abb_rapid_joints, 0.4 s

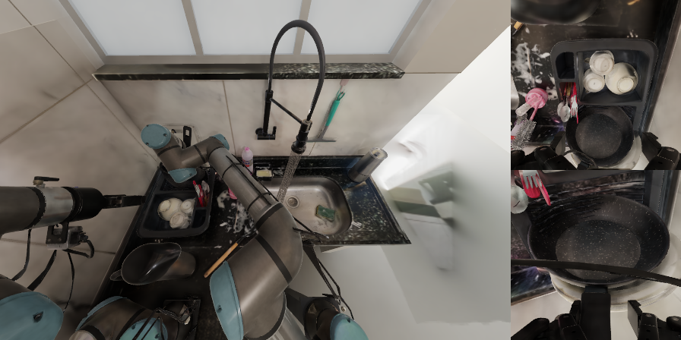R joints 128 -44 44 -123 -101 46, 681 328 308, 54 19 -82, 11 95 30, 57. L joints 73 -126 112 -102 -82 -16, 369 371 424, 46 1 -89, -1 100 0, 88. Camera 176 -30 853, 58 0 -82, -1 -100 0
T_ROB_R: MoveAbsJ [127.6,-44.1,43.8,-123.4,-100.6,46.4], vmax, fine, tool0;
T_ROB_R: g_MoveTo 57.2;
T_ROB_L: MoveAbsJ [73.2,-126.4,111.9,-102.0,-82.1,-15.6], vmax, fine, tool0;
T_ROB_L: g_MoveTo 87.6;

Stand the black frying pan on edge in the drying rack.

T_ROB_R: MoveAbsJ [127.8,-45.9,44.9,-122.5,-100.7,46.4], vmax, fine, tool0;
T_ROB_R: g_MoveTo 56.9;
